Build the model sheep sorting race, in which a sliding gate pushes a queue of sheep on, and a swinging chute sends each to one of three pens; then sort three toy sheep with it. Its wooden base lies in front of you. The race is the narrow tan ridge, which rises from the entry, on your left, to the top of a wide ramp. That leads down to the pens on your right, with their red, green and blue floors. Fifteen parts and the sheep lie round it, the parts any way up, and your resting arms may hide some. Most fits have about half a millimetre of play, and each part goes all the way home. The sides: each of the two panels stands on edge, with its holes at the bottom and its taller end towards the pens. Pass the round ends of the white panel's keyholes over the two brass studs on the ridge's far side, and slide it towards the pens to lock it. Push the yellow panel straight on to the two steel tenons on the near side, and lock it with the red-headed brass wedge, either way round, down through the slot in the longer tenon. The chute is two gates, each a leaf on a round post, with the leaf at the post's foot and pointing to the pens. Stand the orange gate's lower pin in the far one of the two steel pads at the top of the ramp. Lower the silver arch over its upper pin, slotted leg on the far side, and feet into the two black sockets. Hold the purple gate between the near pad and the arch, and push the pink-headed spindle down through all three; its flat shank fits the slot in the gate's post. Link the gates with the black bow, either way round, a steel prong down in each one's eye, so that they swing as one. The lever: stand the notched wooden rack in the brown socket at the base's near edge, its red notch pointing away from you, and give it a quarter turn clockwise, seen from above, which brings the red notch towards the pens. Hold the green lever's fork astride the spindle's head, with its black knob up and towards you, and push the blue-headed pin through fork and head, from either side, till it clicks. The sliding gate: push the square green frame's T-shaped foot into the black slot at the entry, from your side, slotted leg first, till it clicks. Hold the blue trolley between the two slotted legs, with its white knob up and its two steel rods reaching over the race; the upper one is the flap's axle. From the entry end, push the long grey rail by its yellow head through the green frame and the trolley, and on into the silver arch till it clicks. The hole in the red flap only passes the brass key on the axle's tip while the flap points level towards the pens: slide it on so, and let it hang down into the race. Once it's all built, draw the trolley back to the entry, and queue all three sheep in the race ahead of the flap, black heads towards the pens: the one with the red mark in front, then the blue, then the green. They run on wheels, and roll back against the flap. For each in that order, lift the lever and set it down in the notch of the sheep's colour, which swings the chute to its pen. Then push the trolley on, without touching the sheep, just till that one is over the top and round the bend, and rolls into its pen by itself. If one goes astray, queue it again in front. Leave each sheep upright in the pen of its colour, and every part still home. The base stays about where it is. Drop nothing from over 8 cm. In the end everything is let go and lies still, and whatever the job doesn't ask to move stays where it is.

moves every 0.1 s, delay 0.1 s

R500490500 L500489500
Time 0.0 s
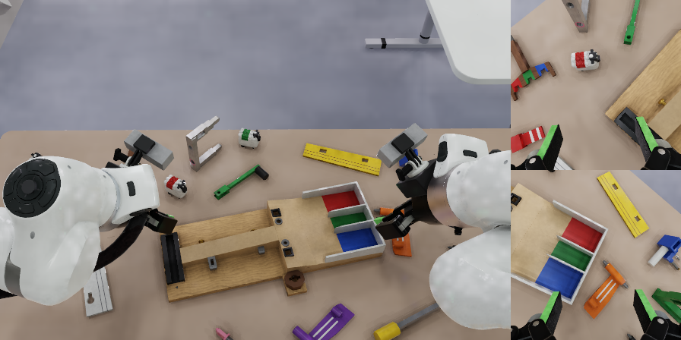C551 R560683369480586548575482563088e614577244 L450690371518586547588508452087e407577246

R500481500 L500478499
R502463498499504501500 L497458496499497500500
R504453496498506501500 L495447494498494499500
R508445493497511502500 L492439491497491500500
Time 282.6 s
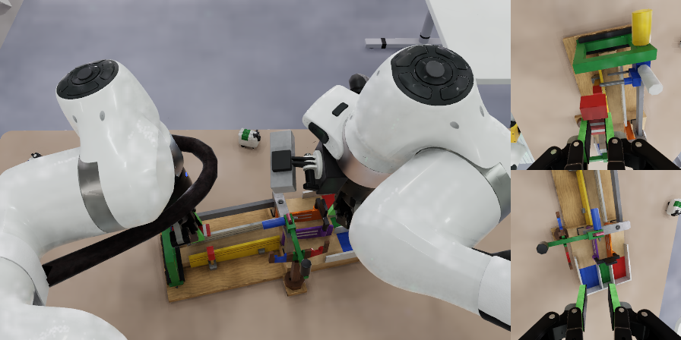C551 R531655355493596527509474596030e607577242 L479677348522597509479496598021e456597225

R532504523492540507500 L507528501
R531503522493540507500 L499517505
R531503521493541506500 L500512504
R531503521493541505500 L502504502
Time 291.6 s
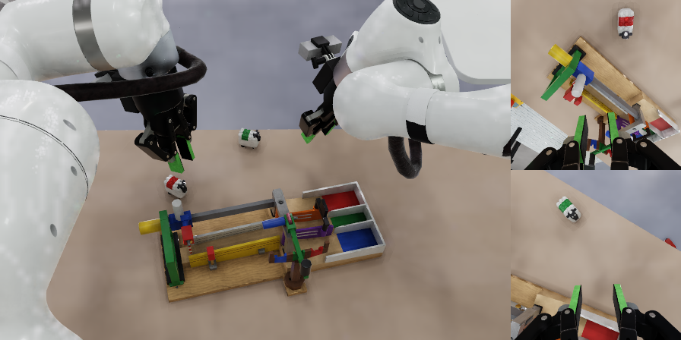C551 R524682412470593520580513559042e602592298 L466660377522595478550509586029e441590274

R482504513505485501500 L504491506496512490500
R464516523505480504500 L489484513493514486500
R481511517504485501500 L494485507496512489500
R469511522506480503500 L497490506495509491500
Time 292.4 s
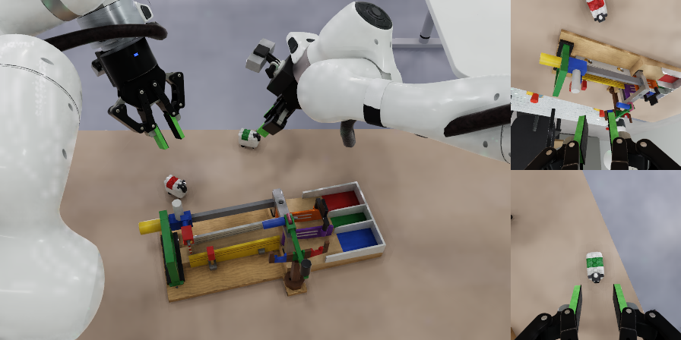C551 R503691427453587515532501595042e598614318 L464656383538584460573500568029e437598294

R498495498500497500500 L503495496
L498497498
L500496498
L501496498
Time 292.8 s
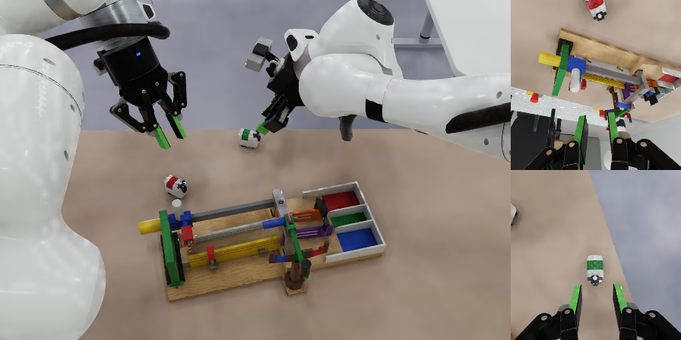C551 R502690427452587514527500596042e598615319 L464655383537584460573500568029e437598294

L501496498
L501496497
L501496497
L501496497
L501496497
L500496497
L500497498
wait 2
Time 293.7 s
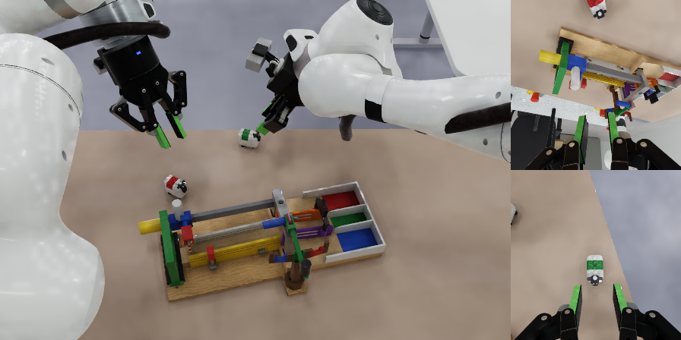C551 R502690427452587513527500596042e598616320 L465654382537584460573500568029e437598294

hold
R497504500
R494508501
R489515502500501500500
R488517503500502500500
R488517503
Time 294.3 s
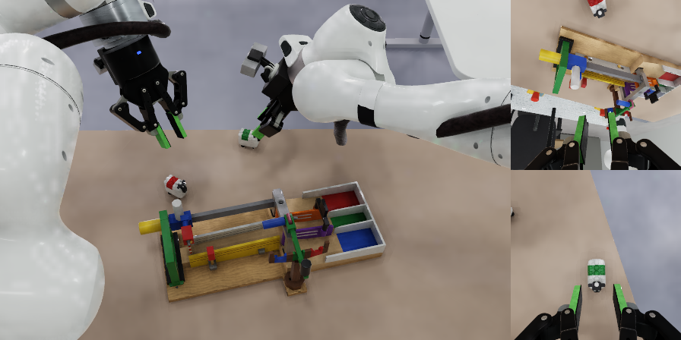C551 R499695427452587513527500596042e596618321 L465654382537584460573500568029e437598294

R491515503
R494511503
R496508503
R497503502
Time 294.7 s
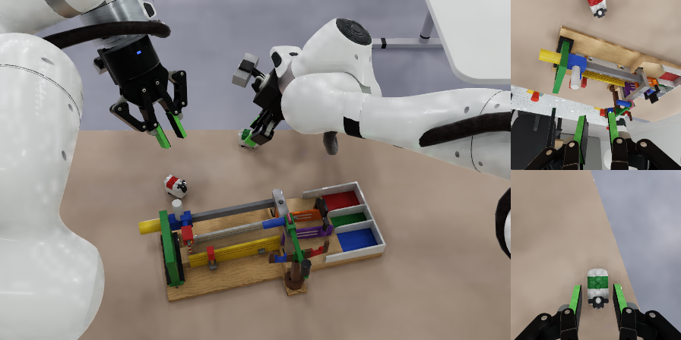C551 R496701428452587513528500596042e593623322 L465654382537584460573501568029e437598294

R498502501
R499501500500501500460
R500501501500501500460
R500500501500500500460
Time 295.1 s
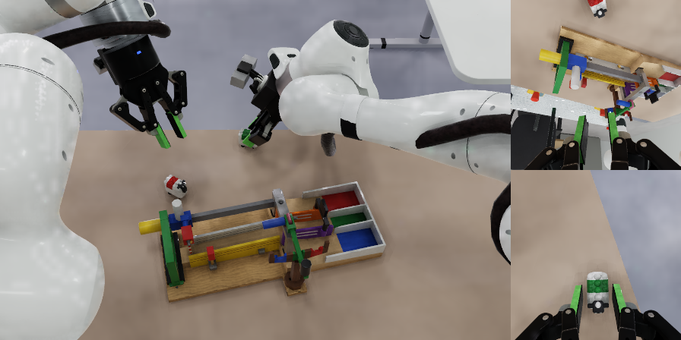C551 R495702428452587514528500596030e592624322 L465654382537584460573501568029e437598294

R500500501500500500470
R500500500500500500474
R500500500500500500474
R500500500500500500474
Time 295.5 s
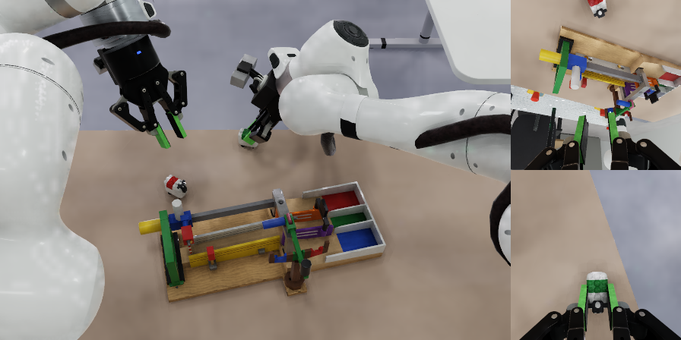C551 R495702428452587514528500596026e592624322 L465654382537584460573501568029e437598294

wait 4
R500493500
R500485500
R501473499
R501467498
R500480498
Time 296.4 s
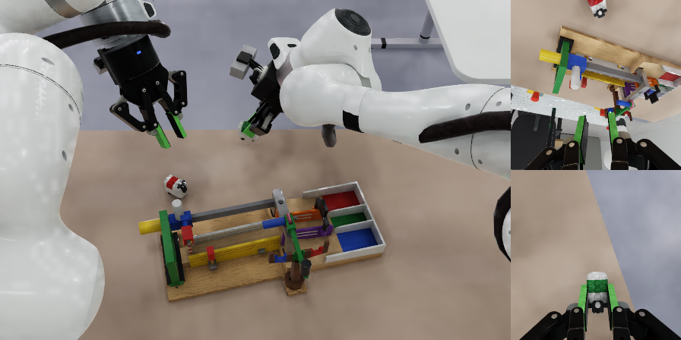C551 R495694429453587514528500596026e592622322 L465654382537584460573501568029e437598294

R500495499
R500505500
hold
hold
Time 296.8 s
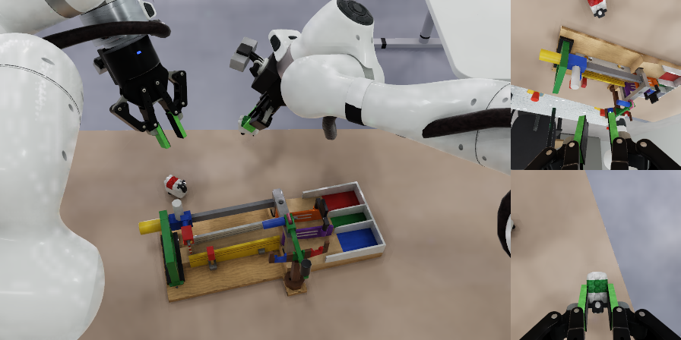C551 R495691428452587513528500596026e592620321 L465654382537584460573501568029e437598294

hold
hold
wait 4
R498497491500497500490 L494502491504497505500
R496494482500494500490 L489503482508494510500
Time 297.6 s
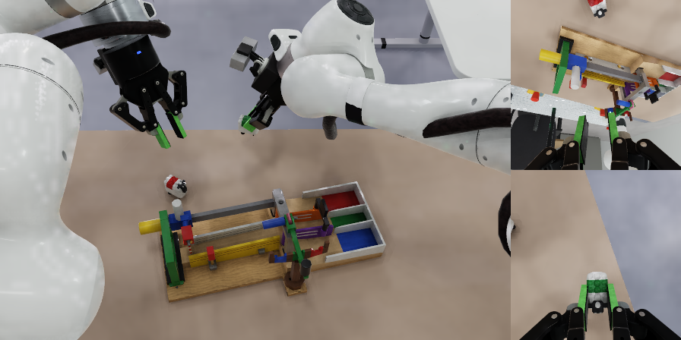C551 R495691428452587513527500596026e593619320 L464654382536585461573501569029e436597291

R494488465500492500490 L486498469511493511500
R497491475500495500490 L486503469509495509500
R496491470500494499490 L480503472505495508500
R497496483500496500490 L483505476504495508500
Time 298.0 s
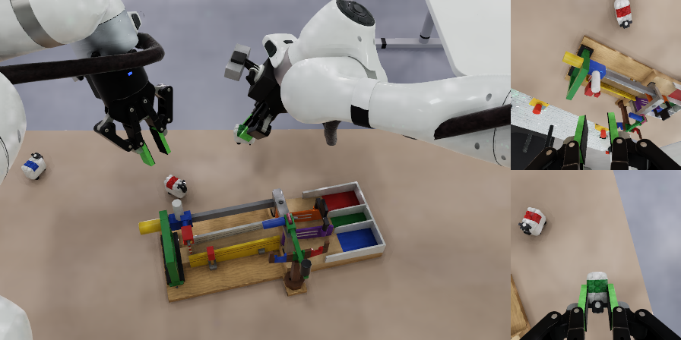C551 R493687417452587509518500598026e595612316 L458654372525593474566503575029e430584273

R498497490 L492505483506497505500e396491492
R497492478500496500490 L488509472510495510500e374500487
R496495478499496499490 L488510471510495511500e366503489
R493488463499494499490 L473514452515491516500e339508475
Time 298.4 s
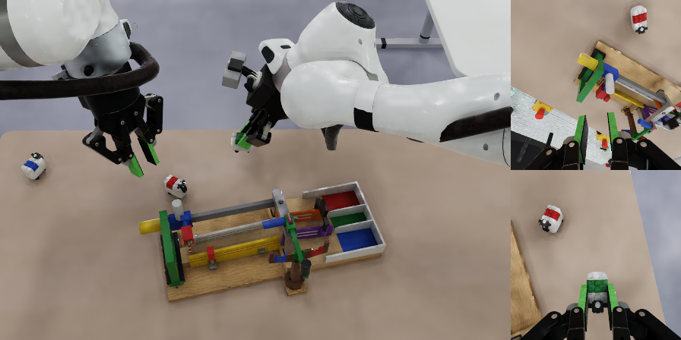C551 R491685407452588505511500599026e597606312 L454654366518597481563504578029e422580260

R493487457500492499490 L470511449517490518500e331511473
R491486443500490499490 L470507446519489519500e324515475
R491484442500491499490 L478502458516492512500e319516496
R491487445500491500490 L488502475509496505500e314516529
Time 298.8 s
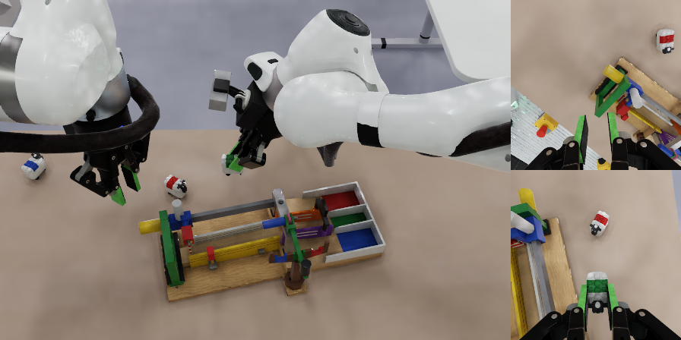C551 R488679390453588500500500600026e598598304 L447657355501600495555504584029e424579245

R492491445500490500490 L497506495e316513568
R491492444500489499490 L500506507e319510588
R492504453500489499490 L500503503e320512580
R493516464499490499490 L500501497e322514573
